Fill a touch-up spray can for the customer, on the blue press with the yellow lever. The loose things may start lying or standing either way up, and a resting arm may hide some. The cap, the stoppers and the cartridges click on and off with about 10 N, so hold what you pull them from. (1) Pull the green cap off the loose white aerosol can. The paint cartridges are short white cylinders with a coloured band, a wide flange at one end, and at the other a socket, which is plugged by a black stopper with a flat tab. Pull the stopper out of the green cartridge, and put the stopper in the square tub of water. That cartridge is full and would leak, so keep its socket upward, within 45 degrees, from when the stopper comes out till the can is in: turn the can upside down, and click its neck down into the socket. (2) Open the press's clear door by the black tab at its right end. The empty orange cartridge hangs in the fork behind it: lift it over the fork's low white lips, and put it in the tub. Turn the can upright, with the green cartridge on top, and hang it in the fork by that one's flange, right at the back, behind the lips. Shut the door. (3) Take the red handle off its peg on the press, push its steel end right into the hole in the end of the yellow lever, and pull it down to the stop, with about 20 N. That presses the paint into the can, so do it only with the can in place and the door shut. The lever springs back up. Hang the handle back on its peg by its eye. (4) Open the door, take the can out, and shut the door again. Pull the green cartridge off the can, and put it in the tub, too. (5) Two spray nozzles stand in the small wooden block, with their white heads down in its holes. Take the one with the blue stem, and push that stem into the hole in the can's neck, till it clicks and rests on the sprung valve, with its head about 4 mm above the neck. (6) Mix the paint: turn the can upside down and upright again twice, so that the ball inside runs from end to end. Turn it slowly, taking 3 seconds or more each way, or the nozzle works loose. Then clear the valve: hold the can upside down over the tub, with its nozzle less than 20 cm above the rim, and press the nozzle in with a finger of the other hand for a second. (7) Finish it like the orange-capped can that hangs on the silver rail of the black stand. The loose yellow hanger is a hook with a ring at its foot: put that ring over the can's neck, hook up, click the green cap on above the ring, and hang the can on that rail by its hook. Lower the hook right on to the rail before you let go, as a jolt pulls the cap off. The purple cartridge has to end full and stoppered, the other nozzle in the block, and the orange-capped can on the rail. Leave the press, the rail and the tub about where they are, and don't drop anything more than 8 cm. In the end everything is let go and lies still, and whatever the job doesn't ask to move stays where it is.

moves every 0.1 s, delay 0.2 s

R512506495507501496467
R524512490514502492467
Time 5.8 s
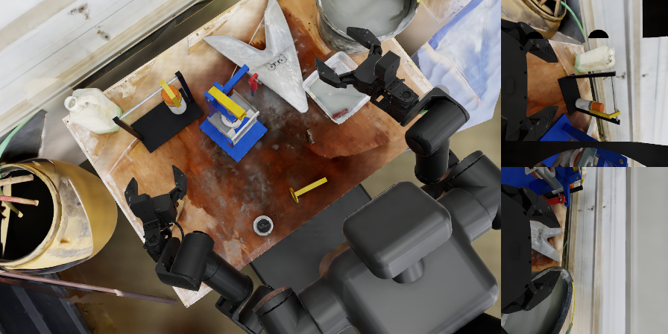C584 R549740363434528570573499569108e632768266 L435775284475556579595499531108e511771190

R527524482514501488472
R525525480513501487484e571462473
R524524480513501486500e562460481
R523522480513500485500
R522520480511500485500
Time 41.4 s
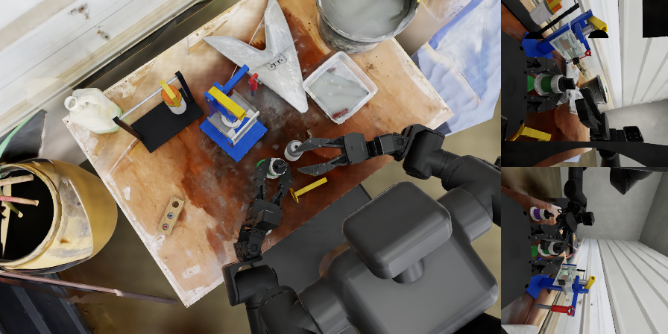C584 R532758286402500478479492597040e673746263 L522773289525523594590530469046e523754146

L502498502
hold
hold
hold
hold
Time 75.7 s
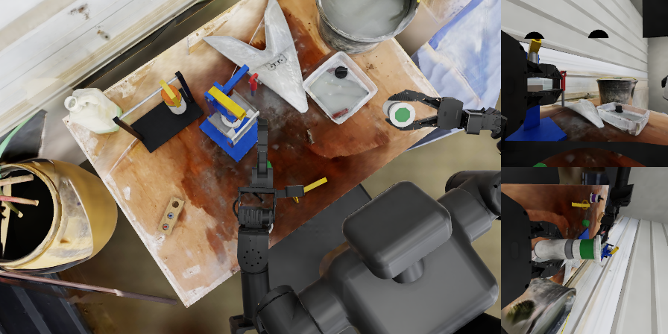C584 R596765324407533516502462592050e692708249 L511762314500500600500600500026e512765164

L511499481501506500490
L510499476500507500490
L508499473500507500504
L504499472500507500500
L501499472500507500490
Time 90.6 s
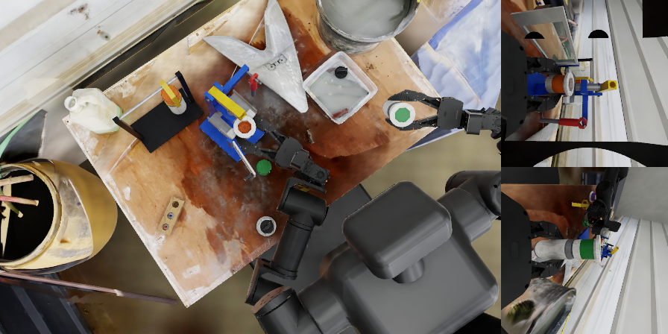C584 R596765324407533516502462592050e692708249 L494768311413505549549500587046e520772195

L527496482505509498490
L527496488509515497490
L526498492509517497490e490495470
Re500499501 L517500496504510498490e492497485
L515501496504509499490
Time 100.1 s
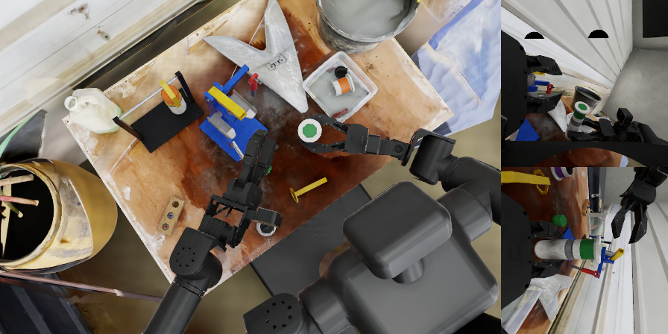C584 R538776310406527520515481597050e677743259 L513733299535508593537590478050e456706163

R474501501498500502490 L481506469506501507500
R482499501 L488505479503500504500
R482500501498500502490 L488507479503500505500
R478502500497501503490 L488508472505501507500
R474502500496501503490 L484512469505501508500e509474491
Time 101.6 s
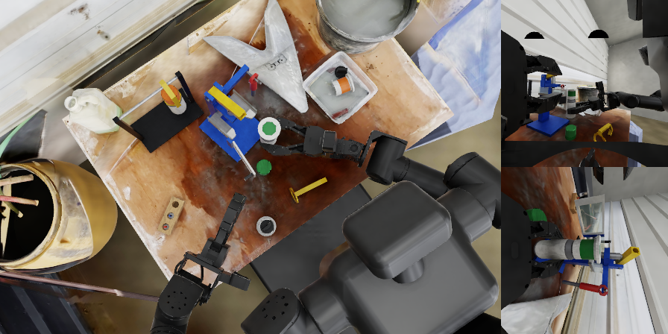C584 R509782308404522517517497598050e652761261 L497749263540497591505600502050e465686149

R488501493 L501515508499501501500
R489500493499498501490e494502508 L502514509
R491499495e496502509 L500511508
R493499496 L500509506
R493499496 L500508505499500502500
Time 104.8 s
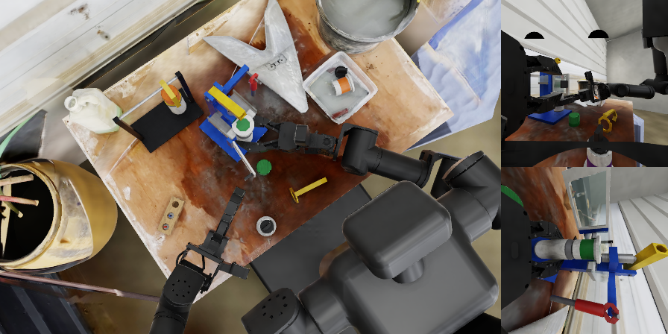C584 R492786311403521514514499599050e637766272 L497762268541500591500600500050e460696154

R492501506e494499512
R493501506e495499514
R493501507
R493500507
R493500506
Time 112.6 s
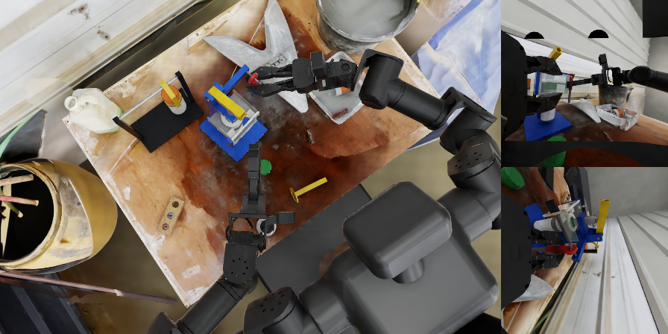C584 R500763340404526494494500600020e641752304 L506761298501499600510599501048e461727167

L491501486500502489500
L493502491500501494500
L495503493500501495500
L495502493499501493500
L494503494499501494500
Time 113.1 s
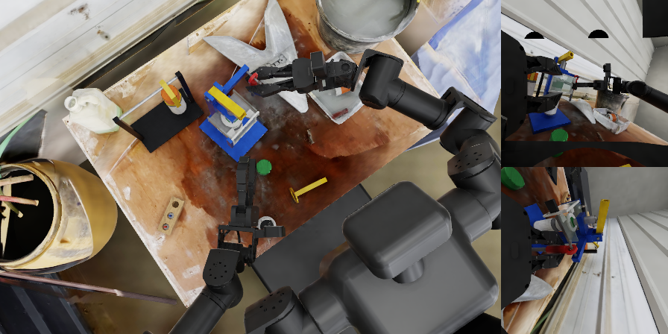C584 R500763340404526494494500600020e641752304 L501761290504498600528596501048e459715161

L495501495500501496500
L496502495500501496500
L496501494500501495500
L495502494499500495500
L497502497
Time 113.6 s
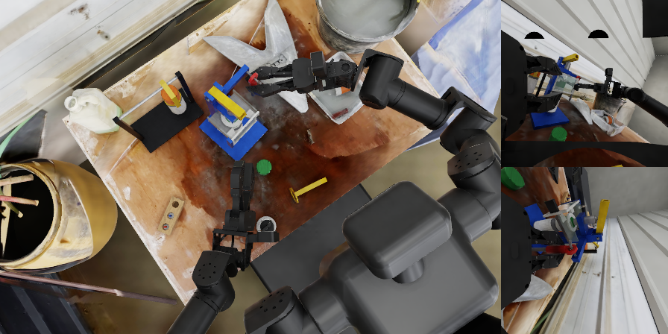C584 R500763340404526494494500600020e641752305 L498762286505498600539592500048e459712160

hold
hold
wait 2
R502497499
R503494498
R505496496
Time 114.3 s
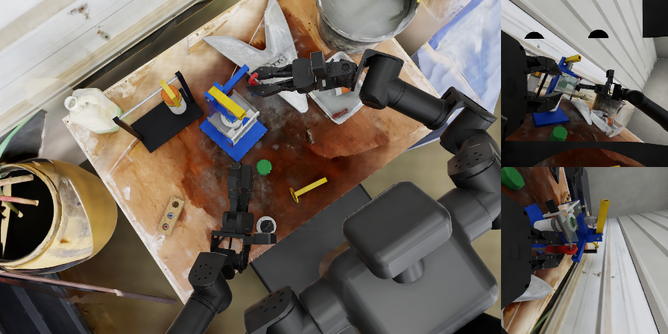C584 R500762340404526494494500600020e641752304 L497762285505498600541591500048e459710159

R507500495
R508502493
R509501493
R509500494
R508499494
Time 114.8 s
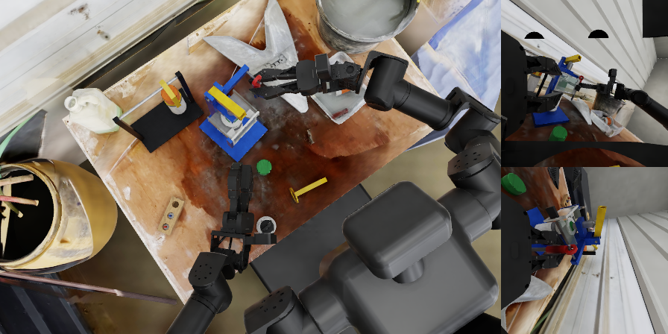C584 R502761338404526494494500600020e644751304 L497762285505498600541591499048e459710159

R507499494
R508500494
R508501494
R508500494
R514497485503498499490
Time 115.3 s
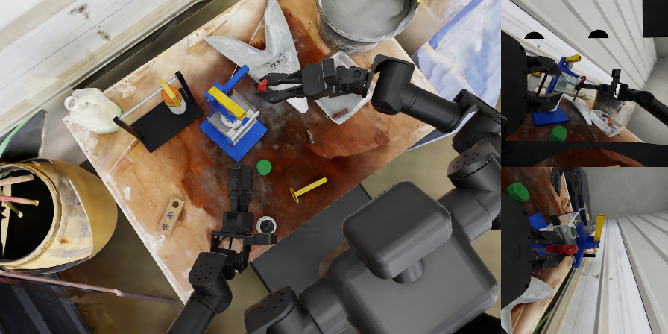C584 R506760334404526494494500600020e648750302 L497762285505498600542591499048e459710159

R521495476508496498490
R518493475512493496490
R513492476515490495490
R509489480517489496490
R506487481516489496490
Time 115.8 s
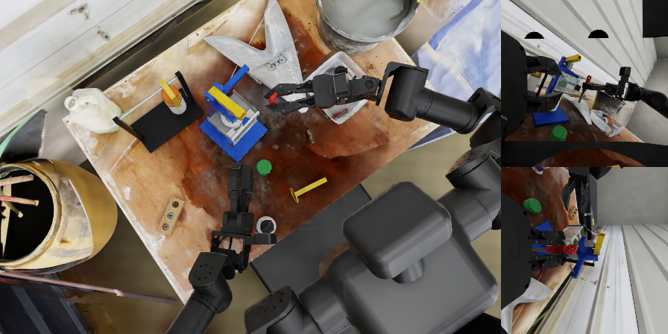C584 R513757326405530491488490599020e657745302 L497762285505498600542591499048e459710159

R505487482516489496490
R504487483516488497490
R503488484515488497490e499488511
R503487485515488498490
R502487485515488498490
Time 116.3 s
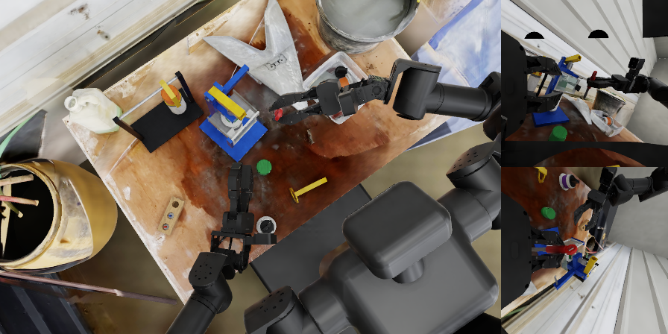C584 R517751315411541481464462585020e660735310 L497762285505498600542591499048e459710159

R502488485515487498490
R502486485515486499490
R502487487515487499490
R501487487514487499490
R501486486514486500490
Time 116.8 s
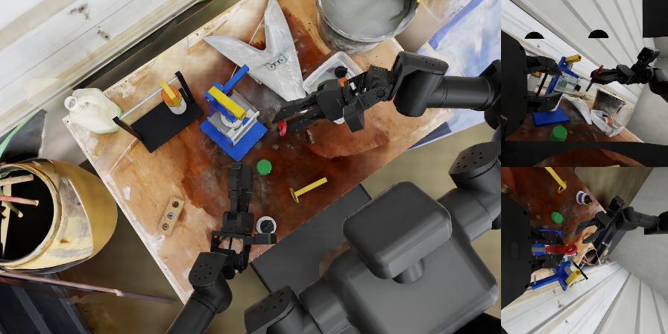C584 R518744307418550473445443561020e658730316 L497762285505498600542591499048e459710159

R500486487514486500490
R499487487513486500490
R499486487512485501490
R499486488512485501490
R498486489512485501490
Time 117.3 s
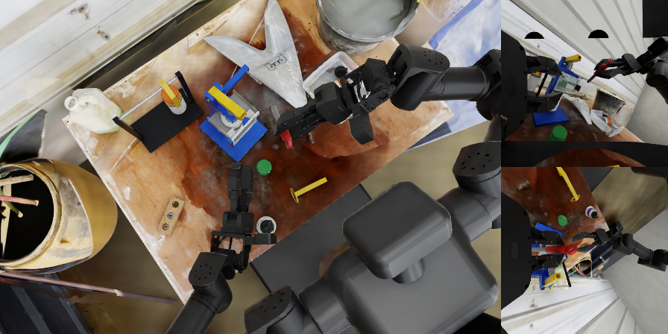C584 R520738299427559466432432529020e652727321 L497762285505498600542591499048e459710159

R498486488512484501490
R498486489511484502490
R497486489510484502490
R497487490510484502490
R496487489510484502490
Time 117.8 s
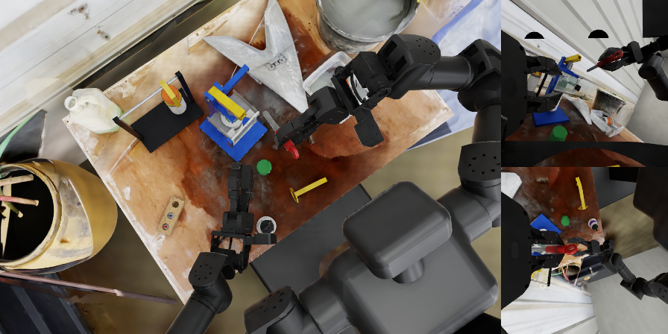C584 R520732292438566459430429493020e640726326 L497762285505498600542591499048e459710159

R492489493509483502490
R487490497509483503490
R490494500505491502490
R495497500
hold
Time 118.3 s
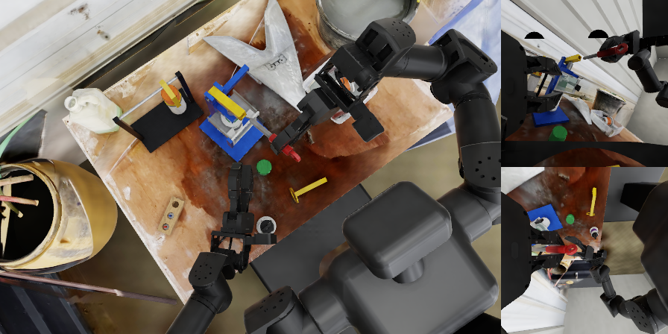C584 R518727288448572454439431462020e625725330 L497762285505498600542591499048e459710159

hold
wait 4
R498501502
R496502503
R495502504
R495501504
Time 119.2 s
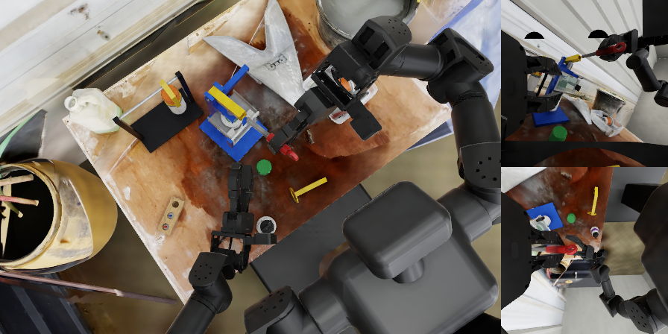C584 R516727289448572453440431460020e622724331 L497762285505498600542591499048e459710159

R495501505e500493503
R496501503e502492503
R497502505
R496502505
R494502505
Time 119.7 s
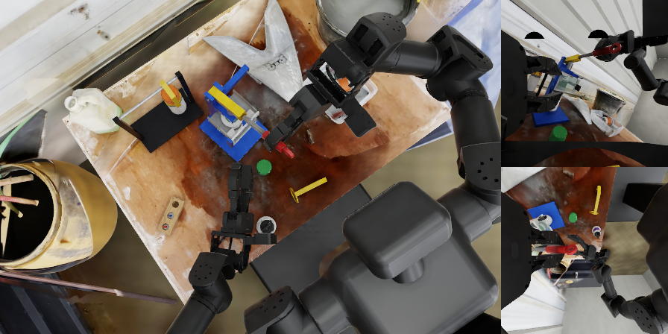C584 R514728291448572453440431460020e621723331 L497762285505498600542591499048e459710159

R494502505
R496501503
R496501503
R495501504e499495502
R496501504e500494502
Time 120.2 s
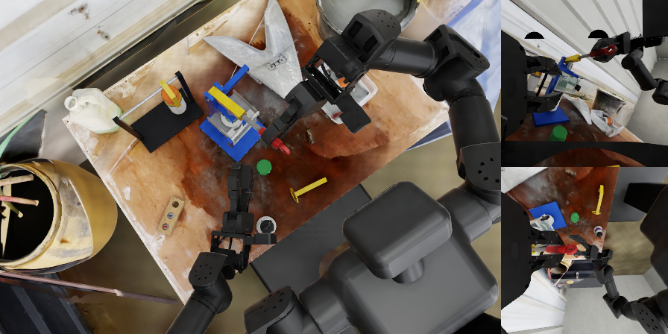C584 R512729293448572453440431460020e619723331 L497762285505498600542591499048e459710159

R496501504
R495501505
R495501504
R495501504
R495501504
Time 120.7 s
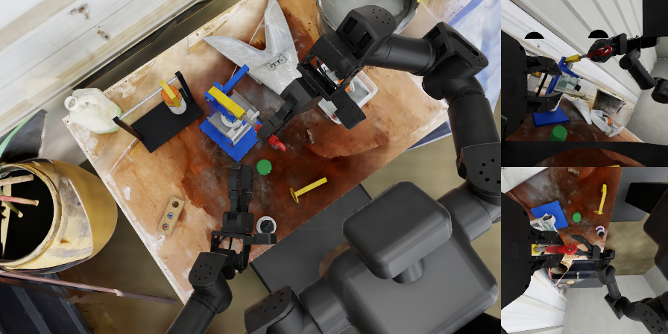C584 R510729295448572453440431460020e618721332 L497762285505498600542591499048e459710159

R496501504
R496501504
R495502505
R495502504
R497501502
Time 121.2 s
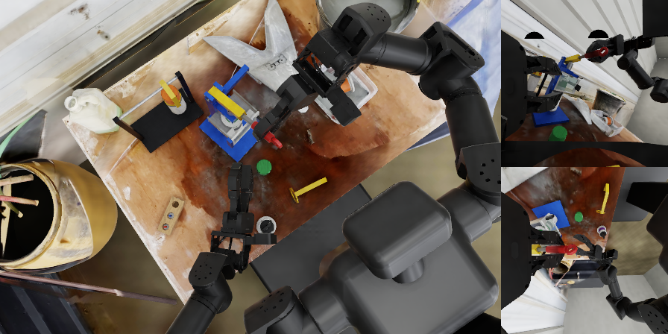C584 R508730297448572453440431460020e616721332 L497762285505498600542591499048e459710159

R498500502
R498500502
R498500502
R498500502
R498500502
R498500502
R498500502
R499504501502501503490
R500508501504501505490
R500510501504501506490
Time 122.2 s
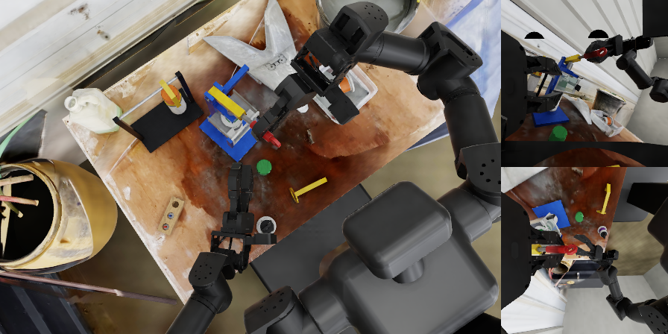C584 R507731297448572454441431459020e615722332 L497762285505498600542591499048e459710159

R500511501504501506490
R500512501505501505490
R500512501505501505490
R500511501505501506490
R500511502504501506490
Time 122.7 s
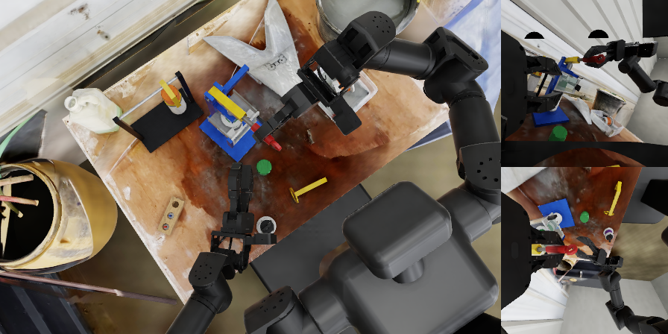C584 R507735297442570459447429454020e620724331 L497762285505498600542591499048e459710159

R500511502504501505490
R500513502505501505490
R500515502505501505490
R501515502505501505490
R500515503505501505490
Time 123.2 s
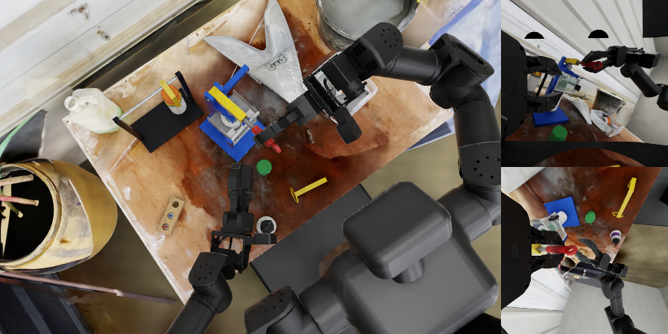C584 R507740297433566466456428447020e626728328 L497762285505498600542591499048e459710159

R500515503505501504490
R500515503505501504490
R500516503505501505490
R500516504505501505490
R500515504505501504490
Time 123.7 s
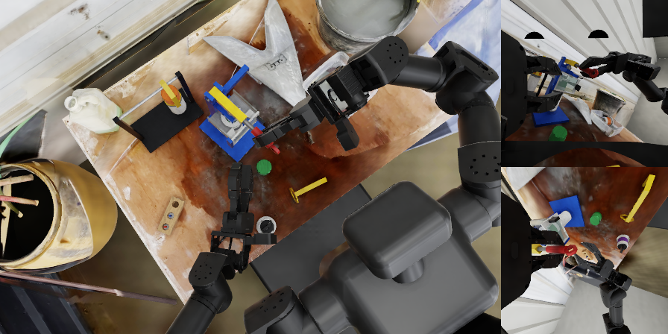C584 R507745297427562471462428441020e630732326 L497762285505498600542591499048e459710159

R499515504505501504490
R499516505506501504490
R500512504503501502490
R500511504502501502490
R499512504504501502490
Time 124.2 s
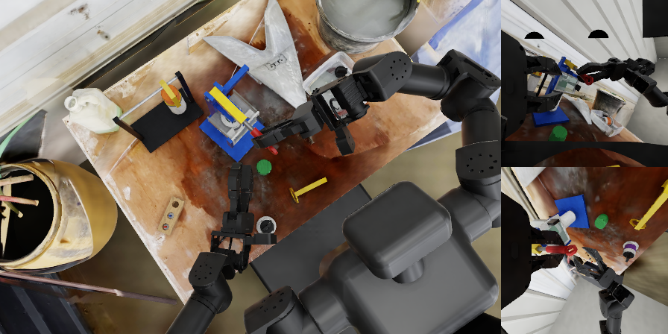C584 R506750298421556477470431435020e635736322 L497762285505498600542591499048e459710159

R499512504504501502490
R499512505503501502490
R499515506504502502490
R500517507504502502490
R501517507503502499490
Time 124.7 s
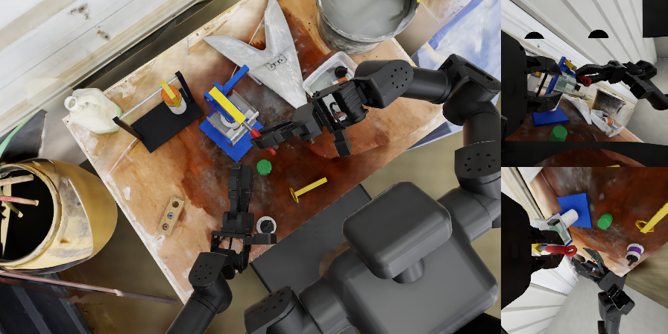C584 R504752298417551479476432431022e637737321 L497762285505498600542591499048e459710159

R503516507502502497490
R503516508502502496490
R503516508502502496490
R503516508502502496490
R503516508502502496490
R503516507501502496490
R503516507501502497490
R503516508502502497490
R503516508502502496490
R503516508502502496490
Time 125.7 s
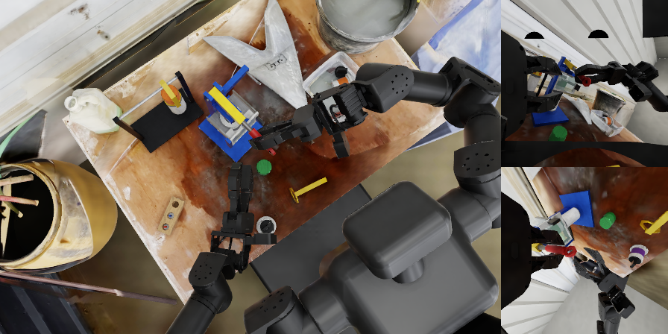C584 R504752298415548479478432430023e638738320 L497762285505498600542591499048e459710159

R503516508502502496490
R506509505498502492490
R508502503494502488490
R507496501493501488479
R506489500493500490480
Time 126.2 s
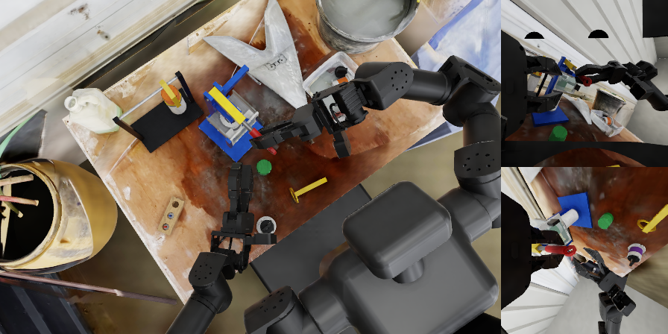C584 R504752298417551479475431432022e637738320 L497762285505498600542591499048e459710159

R505487499493500490481
R504487500493500490481
R503486500493500490490
R502486500493500490490
R501486501493500490490
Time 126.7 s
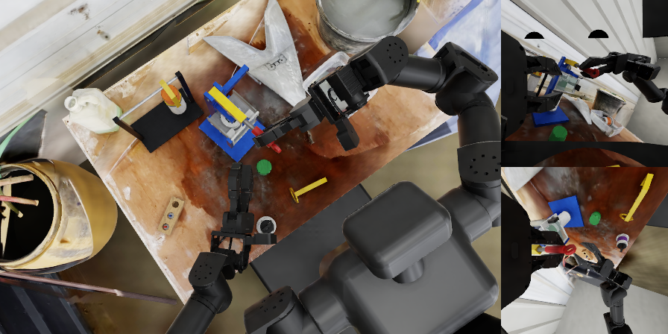C584 R507744297428563470460427444020e629732326 L497762285505498600542591499048e459710159

R500486501493500490490
R499485502493500490490
R499485503492500490490
R497485503492500491490
R497485504493501491490
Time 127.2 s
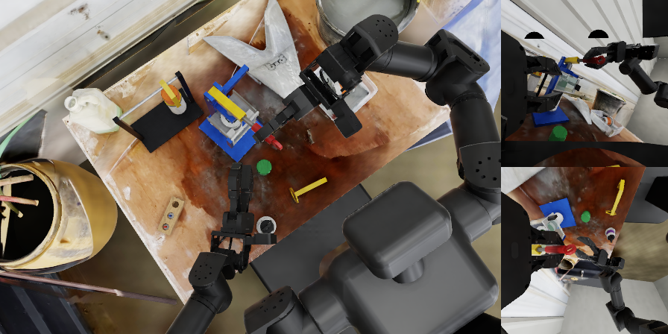C584 R507735297441569459448428454020e621726330 L497762285505498600542591499048e459710159

R497492503496501494490
R498499502
R499500502
R499500502
R498500502
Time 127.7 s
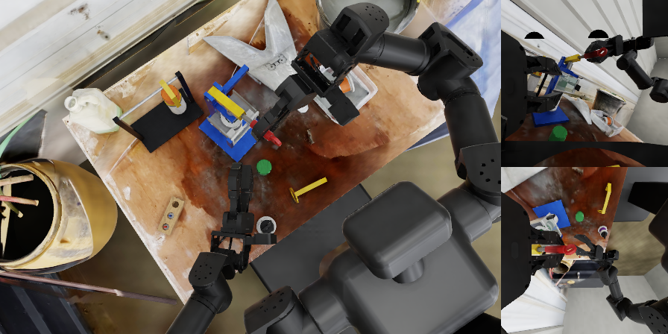C584 R507731297448572454441431460020e615722332 L497762285505498600542591499048e459710159

R498500502
R499500502
R499500502
R500500500500501500507
R501499498500500500500
R502499498
R502499498
R504498496
R505498495
R504498496
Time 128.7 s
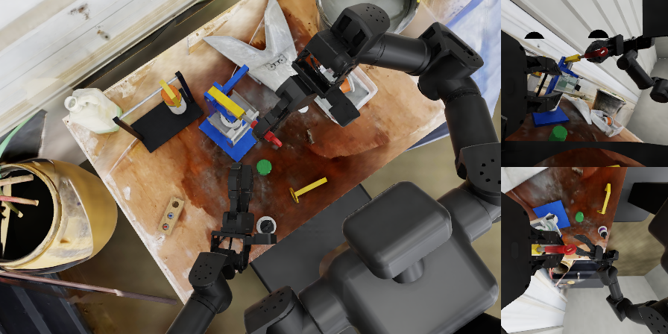C584 R508730296448572454440431459020e615722332 L497762285505498600542591499048e459710159

R504498496
R505497495
R505497496
R504498496
R505497495
